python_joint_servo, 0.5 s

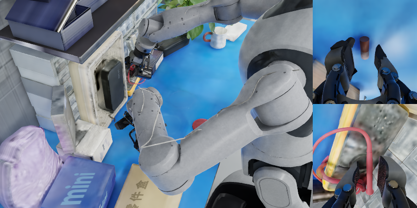R joints -7 -70 -7 -47 -105 -45 -9, 625 -132 67, 37 24 -90, 70 57 44, 27. L joints 30 -49 -11 -95 19 34 -72, 367 184 17, 0 0 -100, -30 -95 0, 27. Camera 13 801 955, 32 -64 -70, -89 -45 0
right.servo_j([-0.118, -1.226, -0.127, -0.817, -1.836, -0.781, -0.150])
right.gripper.move(0.027)
left.servo_j([0.526, -0.851, -0.188, -1.653, 0.328, 0.598, -1.250])
left.gripper.move(0.027)

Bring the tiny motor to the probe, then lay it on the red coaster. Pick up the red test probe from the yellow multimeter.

right.servo_j([-0.082, -1.237, -0.219, -0.813, -1.756, -0.743, -0.137])
right.gripper.move(0.026)
left.servo_j([0.504, -0.854, -0.150, -1.638, 0.305, 0.597, -1.223])
